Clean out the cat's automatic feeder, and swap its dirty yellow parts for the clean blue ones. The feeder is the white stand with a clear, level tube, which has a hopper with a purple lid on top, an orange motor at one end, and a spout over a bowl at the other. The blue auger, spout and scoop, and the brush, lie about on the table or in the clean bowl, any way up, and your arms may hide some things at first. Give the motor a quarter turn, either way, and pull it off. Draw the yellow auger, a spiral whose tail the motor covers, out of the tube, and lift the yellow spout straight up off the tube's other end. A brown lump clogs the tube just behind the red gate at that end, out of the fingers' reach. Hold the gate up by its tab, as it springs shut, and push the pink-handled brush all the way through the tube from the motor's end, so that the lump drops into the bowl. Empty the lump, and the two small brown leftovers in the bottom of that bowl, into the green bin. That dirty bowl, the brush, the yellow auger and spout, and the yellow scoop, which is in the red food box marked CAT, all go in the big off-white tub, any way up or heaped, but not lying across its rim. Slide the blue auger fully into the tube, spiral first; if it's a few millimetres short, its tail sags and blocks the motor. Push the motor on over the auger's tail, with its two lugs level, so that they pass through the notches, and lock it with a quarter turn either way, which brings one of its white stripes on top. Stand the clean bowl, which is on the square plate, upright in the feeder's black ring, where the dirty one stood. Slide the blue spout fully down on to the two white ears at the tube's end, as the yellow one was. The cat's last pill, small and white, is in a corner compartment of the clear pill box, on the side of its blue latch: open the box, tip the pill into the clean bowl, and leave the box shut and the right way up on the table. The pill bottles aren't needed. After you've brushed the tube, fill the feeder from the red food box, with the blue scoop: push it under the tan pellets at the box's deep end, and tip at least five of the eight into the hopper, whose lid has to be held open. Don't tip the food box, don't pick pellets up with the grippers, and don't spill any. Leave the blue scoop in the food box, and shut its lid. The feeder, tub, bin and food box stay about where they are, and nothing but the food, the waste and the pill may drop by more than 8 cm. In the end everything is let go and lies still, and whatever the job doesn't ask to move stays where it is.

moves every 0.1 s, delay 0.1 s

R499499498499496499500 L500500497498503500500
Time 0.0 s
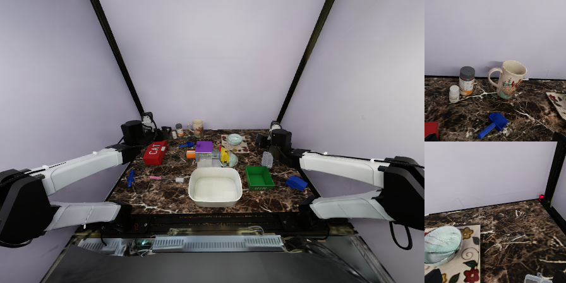C541 R575608391510527596599507488093 L429596393525522594595477480093

R498499495499493498500 L500500495496507500500
R495498491498485497500 L502502491493514500500
R493496488497480495500 L503499488491520499500
R490494488497476494500 L509497487491525498500
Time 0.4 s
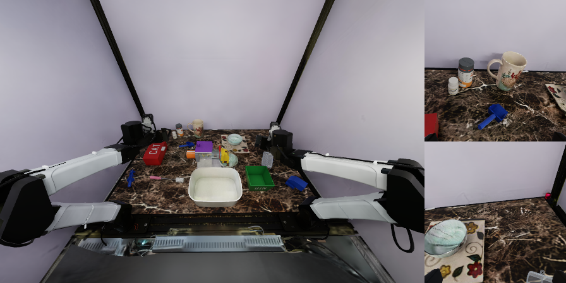C541 R574608389501529596600506497093 L427602391530531590594475477093

R484496488496473493500 L516493486491528497500
R478502488495471492500 L524497488491530497500
R475506488495470491500 L527505490489531497500
R472505489496469492494 L529514492488531497494
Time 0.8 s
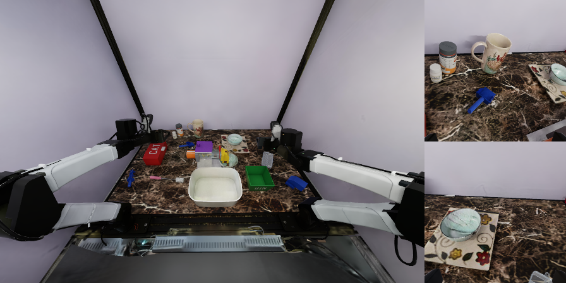C541 R570609385479536591597500523092 L431604389552541575585468458093

R470503490497469492494 L528516492488531497494
R468500491498469493493 L529515493489531496493
R467497493498469493500 L530513494490530496500
R465495496499469494495 L530513495490530495494
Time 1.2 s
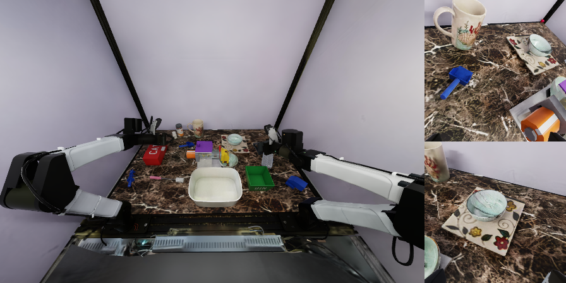C541 R564614382461543581589497545085 L437612389567549556574460446085

R465493498499470495500 L531514494490530495500
R464494498500470495495 L532515493490530494495
R465496497500470495500 L533515492489530494500
R466496498500470495495 L532514490489530494500
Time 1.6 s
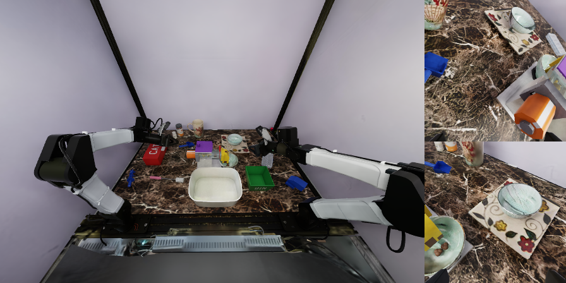C541 R555616382444550566574496567080 L443621391578553532560451436080

R466497498500469495500 L533512488488530493500
R466497498500469496500 L531510485487530493500
R466498497500469496500 L529509482486529492500
R468499496499469496500 L527505480486528492500
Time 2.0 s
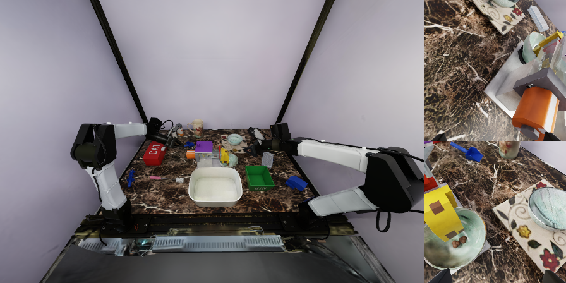C541 R545620382431557545552496585077 L452630392584555501539441429079

R469500495499469496500 L524502477485526492500
R477496494500476498500 L517495478488519492500
R478497492499477499500 L512489478490514492500
R480497490499478499500 L508485480491510492500
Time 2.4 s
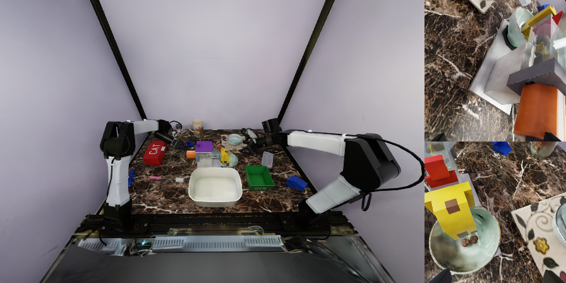C541 R541623382427562530536497593077 L456635389583553483526435428079

R479496494499478500500 L508483486492508492500
R484495494500483501500 L509486490493506493500
R486496492499484501500 L508487490494504493500
R487494492499485501500 L507486492495502494500
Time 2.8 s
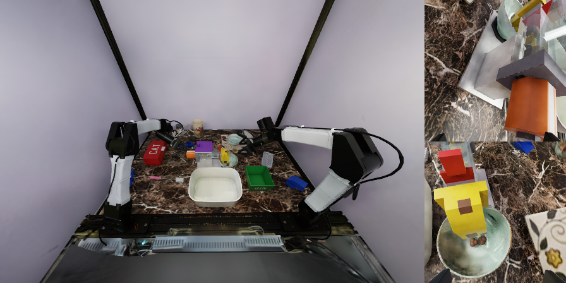C541 R537625382426564518522499597077 L456634387582552476521433429079

R485493495499484501500 L507486494496501494500
R485494495499484501500 L507486495496501494500
R487496493499485501500 L506486496496500494500
R488495492498485501500 L506486496496500494500
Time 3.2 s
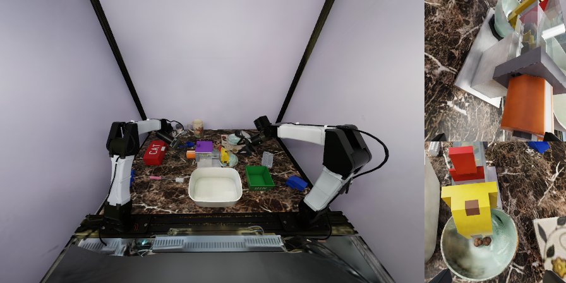C541 R535625382426566509512499599077 L456634387582551475521433429079

R490493492499488502500 L506486497496500494500
R492491493499491503500 L506486497496500494500
R493491493500493504500 L507486497496500494500
R493490494500495504500 L507486497497500494500
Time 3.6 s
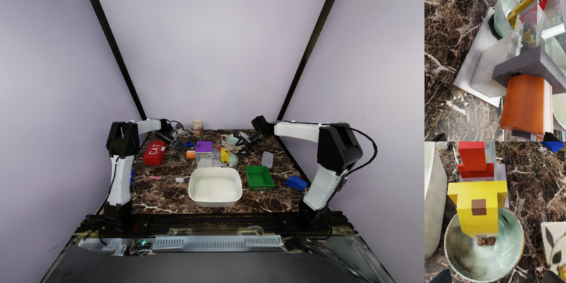C541 R534626381426568504505500600077 L456634386582551475521432429079

R493489496500495504500 L507486497497500494500
R493489496500496504500 L507486497497500494500
R493489496500496504500 L507486497497500494500
R493489497500496504500 L506486497497500494500
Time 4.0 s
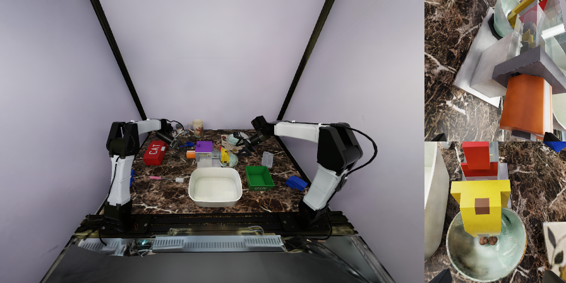C541 R534627381427568503505500600077 L457633386582551475520432430079

R493489497500496504500 L506487498497500494500
R493489497500496504500 L505489498498500495500
R493488498500496504500 L503492499498500496500
R493488498500496504500 L502494499498500497500
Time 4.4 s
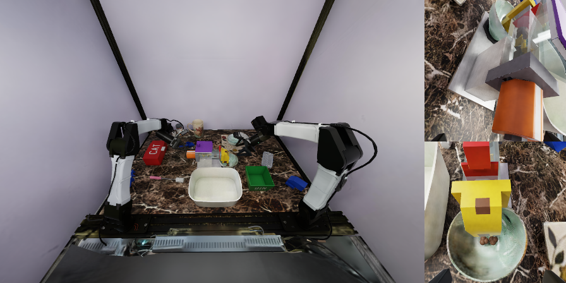C541 R534626381426568503504501600077 L457632386584549474519431430079

R493490498500496504500 L502495499498500497500
R495493497500497503500 L502495499498500497500
R495495497499497503500 L502495499498500497500
R495495498500497503500 L502496500
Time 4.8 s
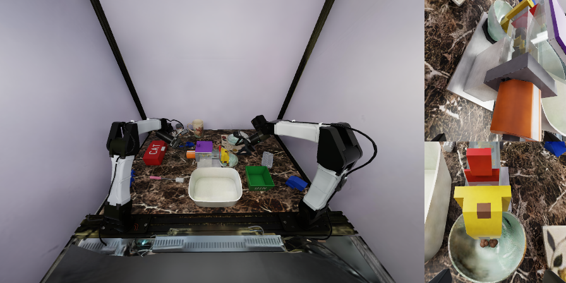C541 R533625381426567502503500600077 L458631386584548474518431430079

R495494498500497503500 L502496500
R495495498500498503500 L502496500
R496495498499498503500 L502496500
R495495498499498503500 L502496500
R496495498499498503500 L502496500
R496495498499498503500 L502496500
R496495498499498503500 L502496500
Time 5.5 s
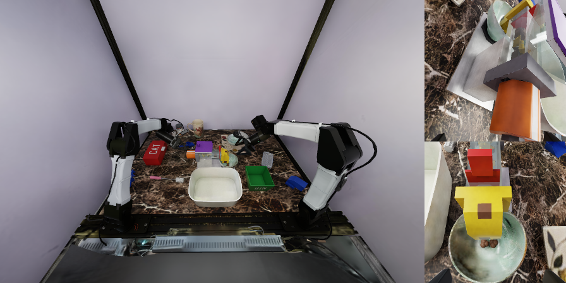C541 R533625381425567502503500600077 L458631386584548474518430431079

R496495498499498503500 L502497499
R496495498500498503500 L501498499
R496495498
R497496499
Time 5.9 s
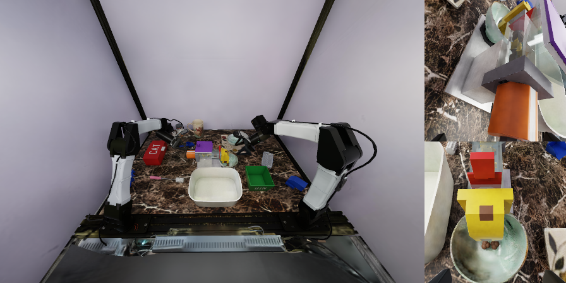C541 R533625380424566501502501600077 L458631386585546474517430431079

R498497500
R498497500
R498497500
R498497500
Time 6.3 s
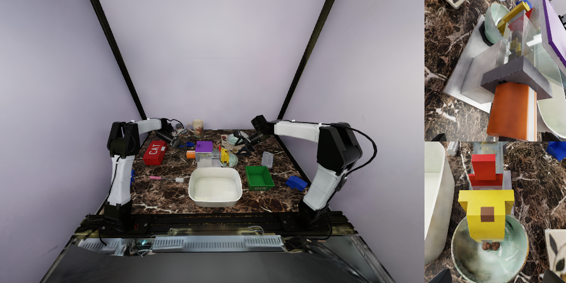C541 R533624380424565501502501600077 L458630386585546473517429431079

R498497500
R498497500
R498498500
R499498501
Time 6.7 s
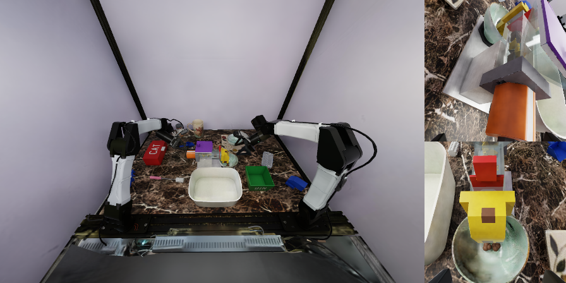C541 R532624380424565500501501600077 L458630386585546473517429432079

R499498501
R500498502
R500498501
R500498502
R500498502
R492501500 L504500494500503500500
R485504498 L507500488500507500500
R475508496 L513502482500511500500
R472512496 L516503480501514500500
R479514499499504499500 L512503483501511500500
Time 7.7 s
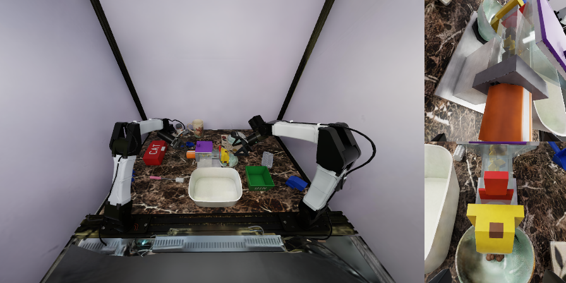C541 R524624377422563498496499600077 L462631382582545465509429430079

R485518502499506498500 L510504485501511500500
R490520504499507497500 L506505488501510501500
R493520505499507496500 L505505492501509501500
R494520506499506496500 L504506492500508502500
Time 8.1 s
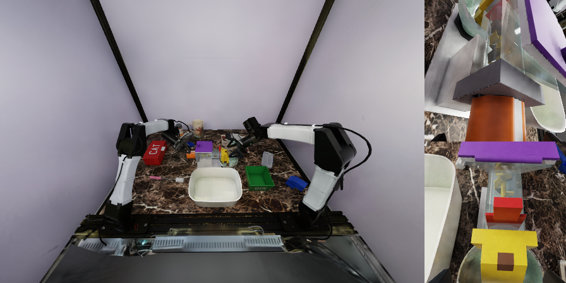C541 R519626376422562498497500600077 L465632380580543459502429429079

R495519506499505496500 L503505491500507502500
R496519506500505497500 L503504491500507502500
R499516506500505497500 L501503493500506503500
R498515506501505497500 L499503495500504503500
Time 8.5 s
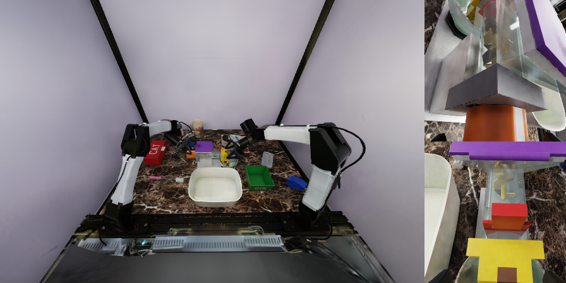C541 R517628376422563498498501600077 L467633378579542455498429430079

R498515505500505497500 L497503495500503503500
R497518505500505496500 L496503496500502504500
R499517504499505496500 L496503496500502504500
R502515505500505496500 L496503496500502504500
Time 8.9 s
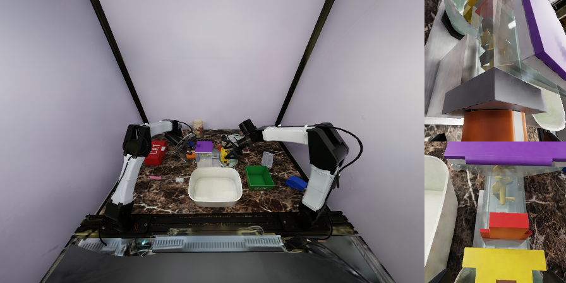C541 R515629376422563498498500600077 L468633378578542454497429430079

R504512505500505497500 L496503496500502504500
R505511505500505497500 L496503497500502504500
R505511505500505497500 L496503497501502504500
R505512504500505497500 L496503497501502504500
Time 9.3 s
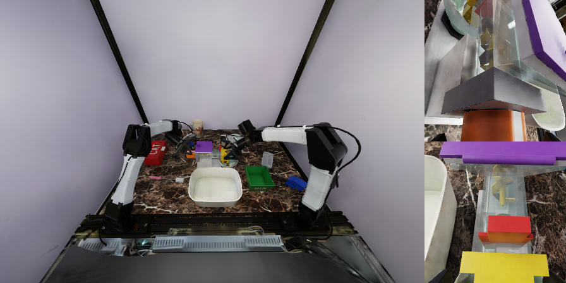C541 R515629377422562498498500600077 L468632378578542454497429430079

R505512504500505497500 L496503497501502504500
R505512504500505497500 L496503497501502504500
R505511504500504496500 L496503497501502504500
R505511504500504496500 L496503497501502504500
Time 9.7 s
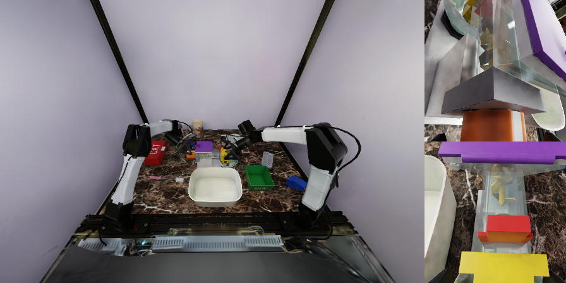C541 R515630377422562498498500600077 L468632378578542454497429430079

R506511504500504496500 L496503497501502504500
R506511504500504496500 L496503497501502503500
R505511504500504496500 L497502498
R505511504500504496500 L498500498
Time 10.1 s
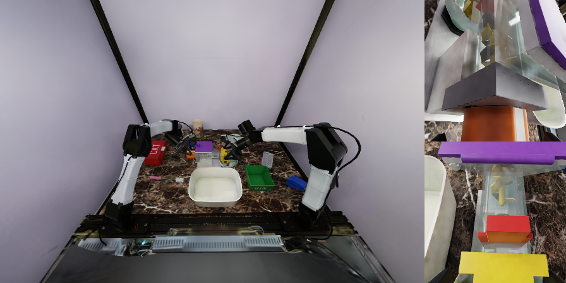C541 R515630377422562499498500600077 L467633378577544453497429429079

R506511504500504496500
R507514505500506495500
R508517506499507494500
R509519506499507494500
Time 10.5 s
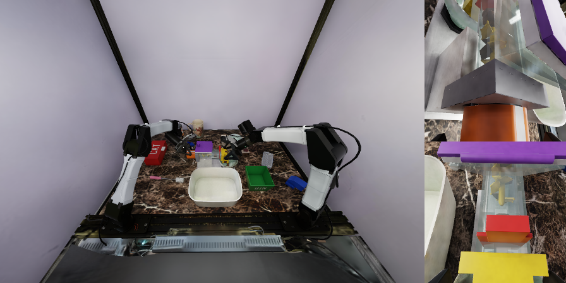C541 R515630377422563499499500600077 L467633377576544453497429429079

R509518505499506495500
R508517504499506495500
R505511503500504497500
R502505502500502499500
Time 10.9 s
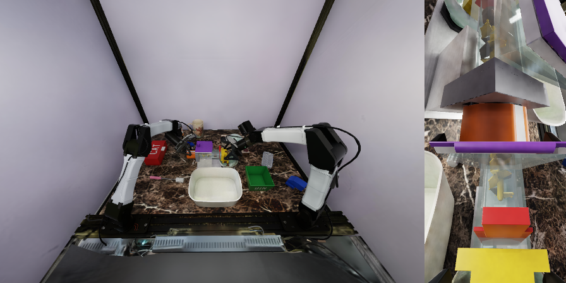C541 R515631377423564500500500600077 L466634377576544453497429429079

R503505502
R503505502
R503505503
R503505502
R503505502
R503505502
R503505503
R503505503
R503505502
R502505502
R502505502
R502505502
R503505502
R503505502500502499492 L500499500500499500492
R502505502500502499492 L500499500500499500492
R502505501500502498484 L500499500500499500484
R502505501500502498484 L500499500500500500484
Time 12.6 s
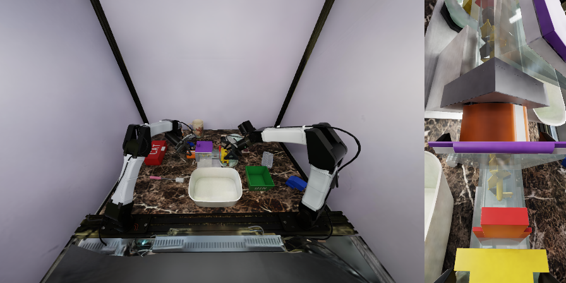C541 R515631377423564500500500600066 L466634377576544453497429429068

R503506502500502498484 L500499500500500500484
R503506498498501499484 L500499500500500500484
R503506496497501499484 L500499500500499500484
R503506496497501499484 L500499500500499500484
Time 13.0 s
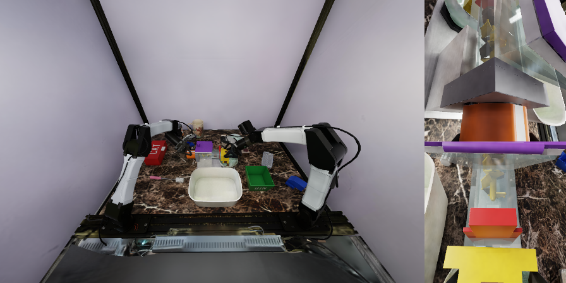C541 R515631379423564503501497600053 L466634377576544453497429430048

R503506496497501499492 L500499500500500500484
R503506496497501499492 L500499500500500500492
R503506496497501499492 L500499500500499500492
R503506496497501499490 L500499500500499500492
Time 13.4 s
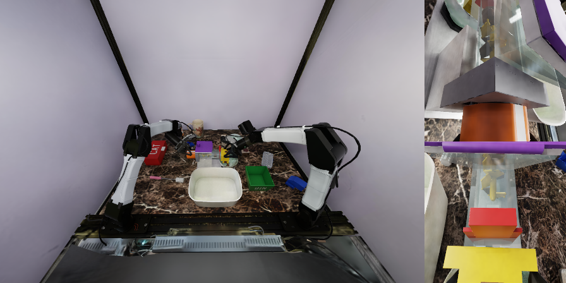C541 R515631379423564503501497600053 L466634377576544453497429429048

R503506496497501499490
R503506496497501498490
R503505496497501498490
R503505496497501498490
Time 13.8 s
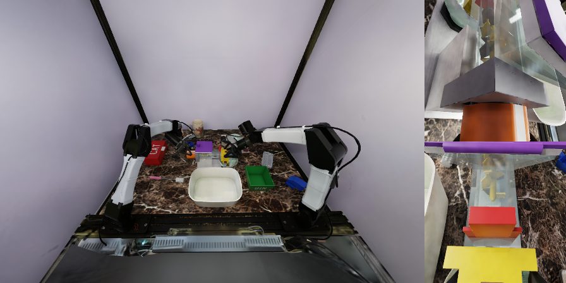C541 R515631379422563502501498600053 L466634377576544453498429429048

R503505496497501498490
R503505496497501498490
R503505496497501498490
R503505496497501498490
